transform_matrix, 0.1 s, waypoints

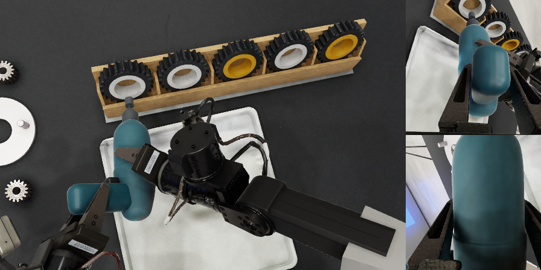R 357 50 145, 31 70 -64, -32 -55 -77, 66. L 300 100 226, 84 -21 -50, 29 -60 75, 35. Camera 304 -4 738, 16 -11 -98, -3 -99 11
right matrix: 0.895 -0.318 0.312 0.357 -0.442 -0.555 0.704 0.050 -0.051 -0.769 -0.637 0.145; gripper: 0.066
left matrix: 0.452 0.291 0.843 0.300 0.775 -0.596 -0.210 0.100 0.441 0.748 -0.495 0.226; gripper: 0.035

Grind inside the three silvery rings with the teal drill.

right matrix: 0.897 -0.317 0.310 0.357 -0.440 -0.560 0.702 0.049 -0.049 -0.766 -0.642 0.147; gripper: 0.025
left matrix: 0.466 0.287 0.837 0.300 0.767 -0.602 -0.222 0.099 0.440 0.746 -0.501 0.226; gripper: 0.062
